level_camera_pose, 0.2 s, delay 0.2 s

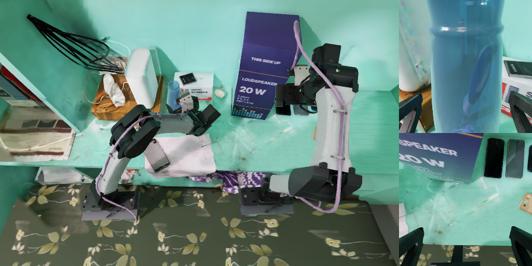R 320 571 437, 0 90 44, 100 -1 1, 90. L -88 736 548, -57 10 82, 82 1 57, 90. Camera 875, 1 88 47, 100 -1 0
R580643359500590544600499501090 L478684387443510582582501557090

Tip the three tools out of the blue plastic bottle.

L474686393439510578579500562090
